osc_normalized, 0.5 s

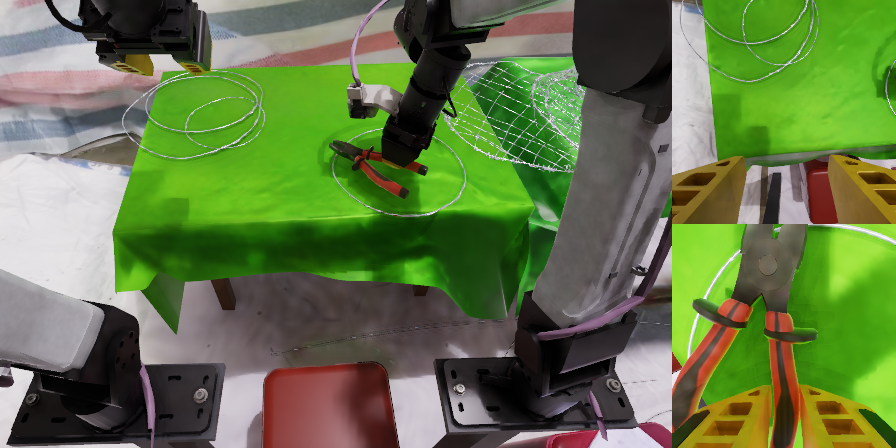R 347 -106 45, 4 23 -97, 93 -35 -5, 16. L 297 179 227, 43 -1 -90, -1 -100 1, 47. Camera -136 12 473, 63 -4 -78, -3 -100 3

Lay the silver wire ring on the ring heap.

[0.032, -0.126, 0.135, -0.002, 0.000, -0.173, 1.00, 0.067, -0.302, -0.258, 0.003, 0.037, 0.062, 0.02]
